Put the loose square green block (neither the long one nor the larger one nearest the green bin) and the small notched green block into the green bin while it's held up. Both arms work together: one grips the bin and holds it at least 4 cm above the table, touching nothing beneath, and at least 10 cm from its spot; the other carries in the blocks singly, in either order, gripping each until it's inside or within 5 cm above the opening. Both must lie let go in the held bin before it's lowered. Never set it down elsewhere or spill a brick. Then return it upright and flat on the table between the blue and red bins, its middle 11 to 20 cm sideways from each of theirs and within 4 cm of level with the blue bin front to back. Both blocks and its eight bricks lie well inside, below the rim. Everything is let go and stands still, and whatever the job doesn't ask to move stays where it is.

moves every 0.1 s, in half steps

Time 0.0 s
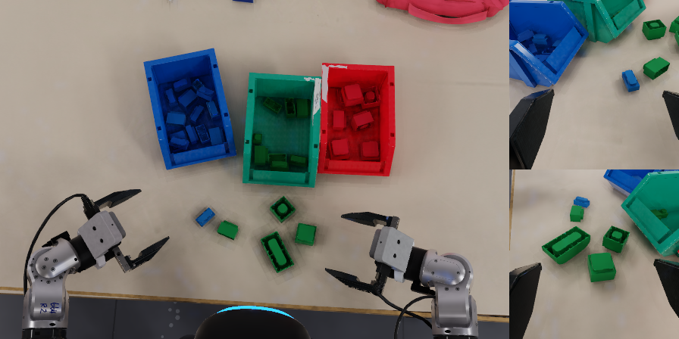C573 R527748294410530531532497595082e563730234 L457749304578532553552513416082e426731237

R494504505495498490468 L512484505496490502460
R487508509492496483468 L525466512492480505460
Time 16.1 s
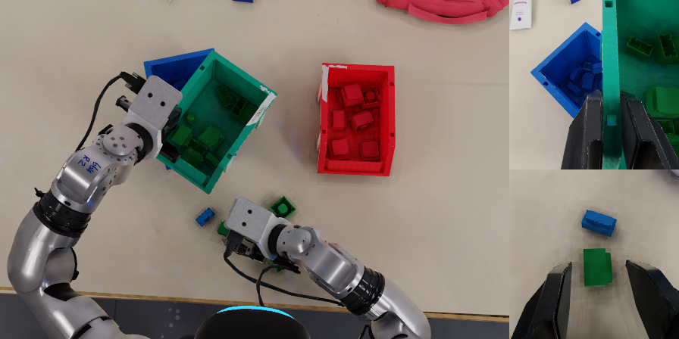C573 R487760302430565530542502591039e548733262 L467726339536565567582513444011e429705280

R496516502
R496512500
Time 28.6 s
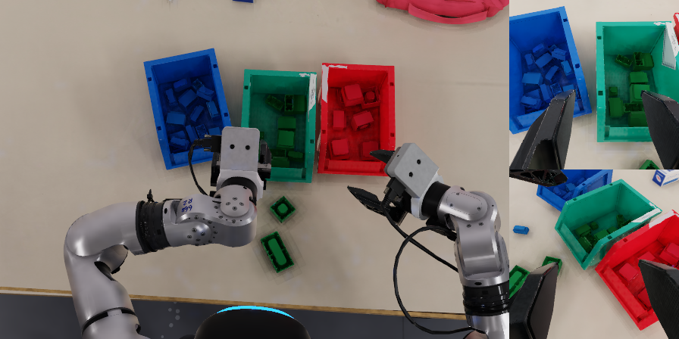C573 R535725316427547549556502583058e571709250 L494731327505557582600502493049e445711288

L496502502
L496498502
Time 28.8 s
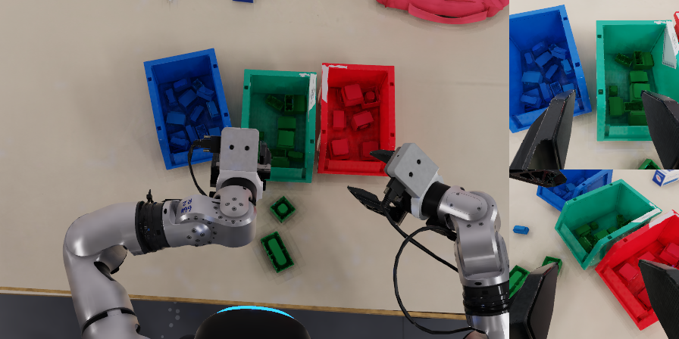C573 R535725316427547549556502583058e571709250 L494731327505557582600502493049e445711288

L496500504
L496500502
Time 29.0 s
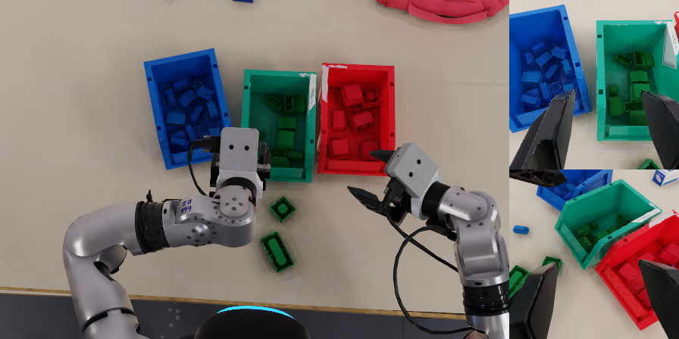C573 R535725316427547549556502583058e571709250 L494731327505557582600501493049e445711288

L498500502
hold
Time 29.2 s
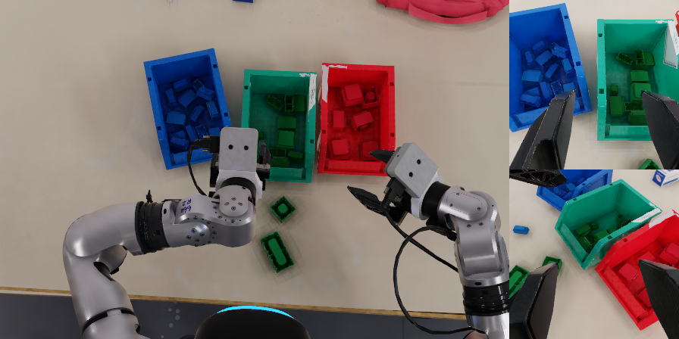C573 R535725316427547549556502583058e571709250 L493731327505557582600501494049e445711288

L498498502
L500498502
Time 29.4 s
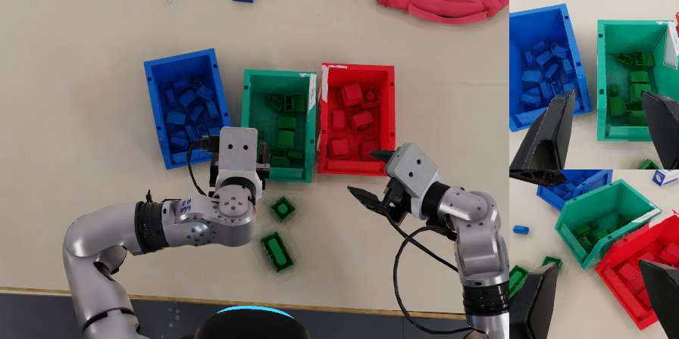C573 R535725316427547549556502583058e571709250 L493731327505557582600501494049e445711288

hold
hold
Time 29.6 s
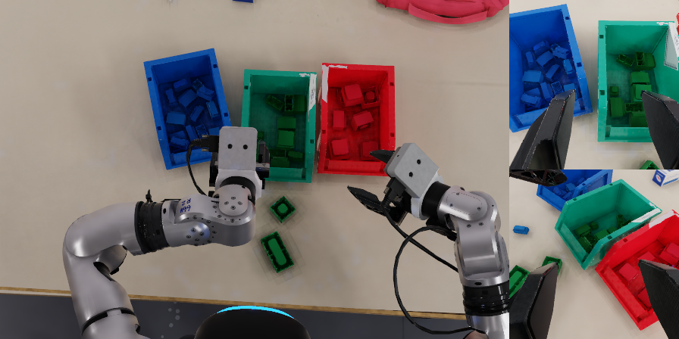C573 R535725316427547549556502583058e571709250 L493731328504557582600501494049e445711288

hold
hold
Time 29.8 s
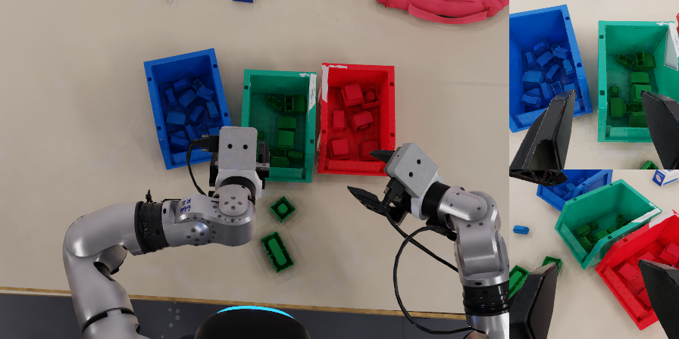C573 R535725316427547549556502583058e571709250 L493731328504557582600501494049e445711288

hold
hold
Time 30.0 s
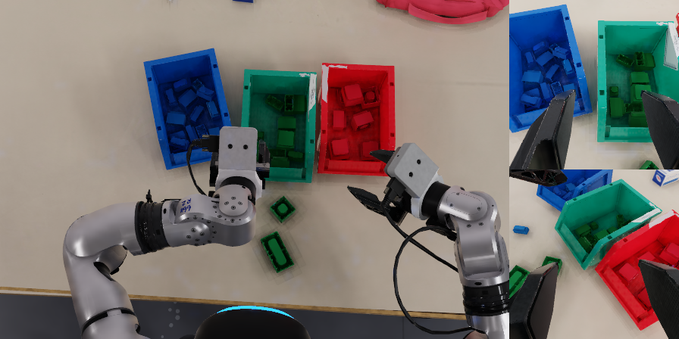C573 R535725316427547549556502583058e571709250 L493731328504557582600501494049e445711288

hold
hold
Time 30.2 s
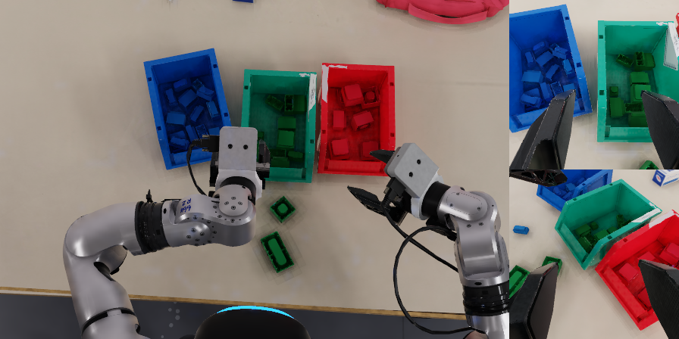C573 R535725316427547549556502583058e571709250 L493731328505557582600501494049e445711288

hold
hold
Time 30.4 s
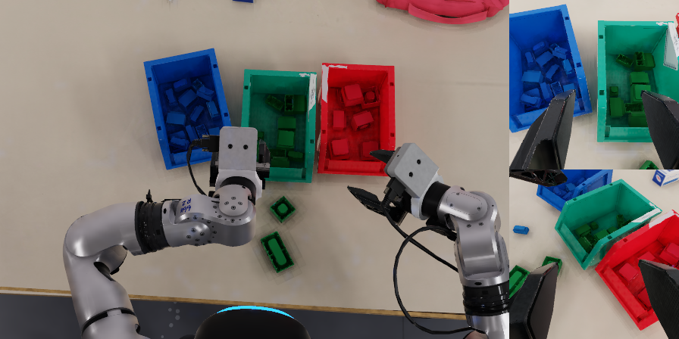C573 R535725316427547549556502583058e571709250 L493731328505557582600501494049e445711288

done
